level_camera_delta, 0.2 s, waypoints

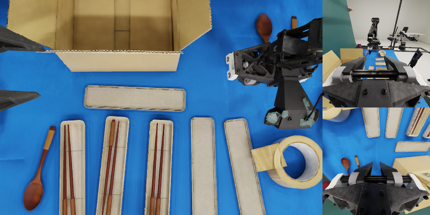R 190 583 191, -19 98 4, -98 -19 -4, 21. L -166 383 134, 100 1 -2, -2 -3 -100, 61. Camera 681, 2 98 21, 100 -2 0

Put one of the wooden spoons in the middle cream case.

R531510531500501492501 L500500500500500500500
